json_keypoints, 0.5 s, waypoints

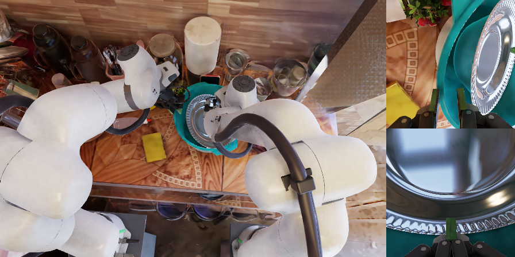R 442 -157 68, 0 0 -100, 100 -4 0, 0. L 452 59 167, -4 -35 -94, -6 -94 35, 26. Camera -15 -36 1150, 37 2 -93, 8 -100 1
{"right": {"points": [441.6, -156.7, 188.0, 431.8, -156.9, 67.9, 451.8, -157.7, 68.0]}, "left": {"points": [456.1, 100.5, 279.1, 450.2, 37.5, 174.6, 452.9, 80.7, 158.6]}}

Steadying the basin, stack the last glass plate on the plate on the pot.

{"right": {"points": [438.6, -155.2, 180.9, 428.8, -157.2, 60.9, 448.8, -157.7, 60.9]}, "left": {"points": [460.0, 84.7, 272.5, 454.8, 3.4, 181.4, 457.0, 43.0, 157.6]}}
